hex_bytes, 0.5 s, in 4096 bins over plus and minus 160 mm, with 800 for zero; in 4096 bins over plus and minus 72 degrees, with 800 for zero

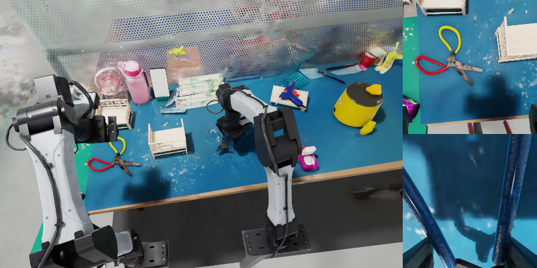R 94 802 527, 0 100 -1, 58 0 -81, 59. L -304 542 377, -3 87 48, 100 -1 9, 98. Camera 847, -2 83 56, 100 2 0

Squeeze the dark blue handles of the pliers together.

7C07E59018057FF86ED00800800800800800800000
